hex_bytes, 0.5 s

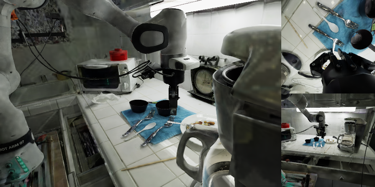R 105 294 556, 0 100 -1, 20 1 98, 28. Camera 374, -3 36 93, 100 7 0

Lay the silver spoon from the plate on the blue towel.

7FC7FE8617FB803813ADF
